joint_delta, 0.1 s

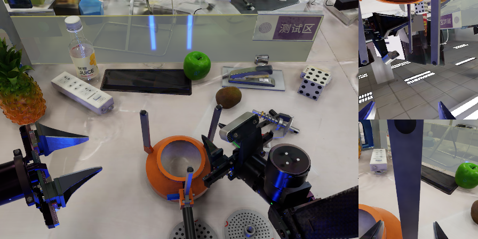R joints 18 115 42 68 -17 -6, 451 -102 105, 81 58 -11, 58 -81 5, 44. L joints -7 81 35 32 54 -156, 343 118 198, 47 -87 -15, 88 44 20, 55. Camera 71 -26 604, 65 -1 -76, -1 -100 0

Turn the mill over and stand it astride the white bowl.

R510528539481514507501 L500500500500500500501
